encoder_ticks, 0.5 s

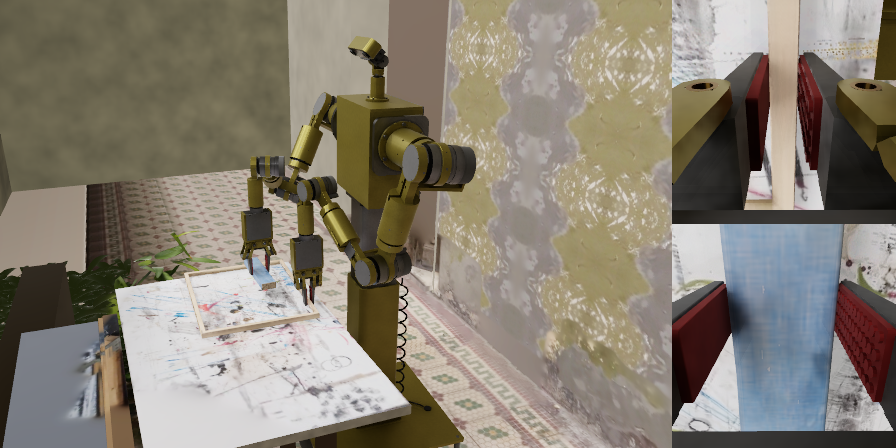R joints -62 106 -155 91 21 -117 -21, 366 -91 54, 0 -1 -100, -100 -9 0, 47. L joints -97 -107 163 -108 -3 126 13, 252 100 19, -2 0 -100, -100 -3 2, 12. Torso joints 268. Base. Camera 674 1676 859, -29 -89 -34, -95 31 0
1348,3258,285,3088,2291,718,1811,47,950,831,3902,824,2017,3482,2194,12,268,0,0,2048

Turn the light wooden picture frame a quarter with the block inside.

1354,3261,289,3095,2296,705,1814,3,950,823,3900,819,2021,3494,2196,0,268,0,0,2048
